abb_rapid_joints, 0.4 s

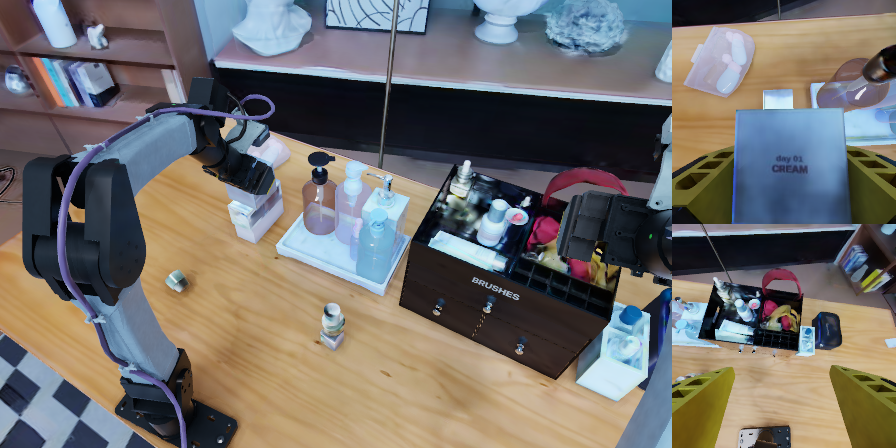R joints -12 73 110 -84 -6 -12, 260 -272 391, 70 -5 -71, 0 -100 7, 93. L joints 16 94 79 -43 11 19, 407 314 171, 55 -4 -83, -11 -99 -2, 71. Camera -110 -101 705, 63 27 -72, 40 -92 0
T_ROB_R: MoveAbsJ [-12.4,72.5,110.1,-83.5,-5.8,-12.2], vmax, fine, tool0;
T_ROB_R: g_MoveTo 92.8;
T_ROB_L: MoveAbsJ [15.8,94.2,79.1,-43.4,10.9,19.3], vmax, fine, tool0;
T_ROB_L: g_MoveTo 71.4;

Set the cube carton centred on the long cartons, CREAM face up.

T_ROB_R: g_MoveTo 93.0;
T_ROB_L: MoveAbsJ [16.3,97.7,83.7,-44.0,10.9,19.3], vmax, fine, tool0;
T_ROB_L: g_MoveTo 30.0;
